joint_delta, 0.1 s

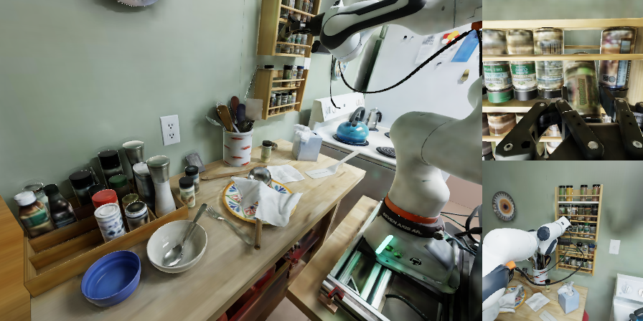R joints 53 -35 -67 -129 -11 197 -21, 630 -232 576, 99 -4 -11, 4 100 1, 47. Camera 19 633 469, 63 -62 -47, -68 -73 6

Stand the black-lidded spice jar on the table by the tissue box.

R431477568494500439506460
